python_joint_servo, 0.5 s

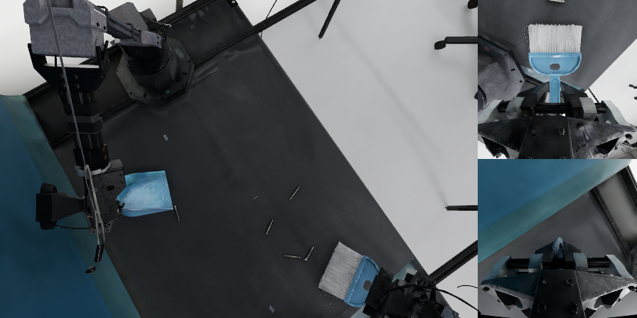R joints -34 24 14 -32 68 102, 294 -217 61, 31 -44 -85, -55 -81 22, 1. L joints -62 -20 52 4 57 -94, -177 357 97, 3 -5 -100, -87 -50 0, 24. Camera 11 9 792, -10 -15 -98, -85 53 0
right.servo_j([-0.595, 0.413, 0.242, -0.559, 1.195, 1.785])
right.gripper.move(0.001)
left.servo_j([-1.074, -0.346, 0.913, 0.068, 1.002, -1.634])
left.gripper.move(0.024)

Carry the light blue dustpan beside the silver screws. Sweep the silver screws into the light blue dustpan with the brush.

right.servo_j([-0.626, 0.447, 0.292, -0.572, 1.261, 1.730])
right.gripper.move(0.000)
left.gripper.move(0.000)
